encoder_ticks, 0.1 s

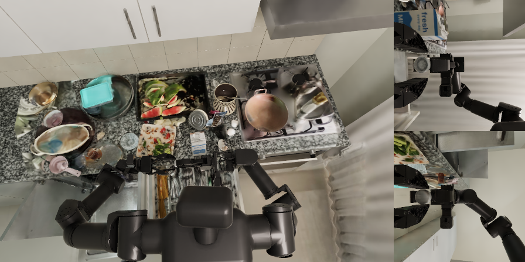R joints -15 -25 32 -94 64 -60 -1, 303 111 183, 0 100 0, 0 0 100, 30. L joints -9 66 -48 -96 54 -35 -60, 304 136 183, 0 -100 -1, -100 0 -1, 49. Camera 33 12 1262, 38 0 -93, -3 -100 -2
1882,1760,2410,973,2781,1366,2032,30,1941,2799,1507,954,2661,1650,1361,49

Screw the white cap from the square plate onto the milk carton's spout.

1883,1759,2410,971,2778,1366,2032,0,1941,2798,1507,954,2661,1650,1360,50
